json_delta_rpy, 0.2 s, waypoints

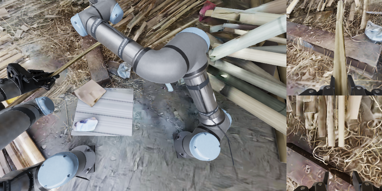R 812 141 192, 39 12 -91, -74 -55 -39, 42. L 443 387 188, 63 -50 -60, -70 -70 -14, 23. Camera 75 -1 765, 33 -11 -94, -13 -99 7

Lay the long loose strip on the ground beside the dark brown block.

{"right": {"position": {"x": 82.5, "y": -100.2, "z": -8.2}, "rotation": {"roll": 0.3, "pitch": -4.9, "yaw": -3.3}}, "left": {"position": {"x": 0.0, "y": 0.0, "z": 0.2}, "grip": 0.00}}
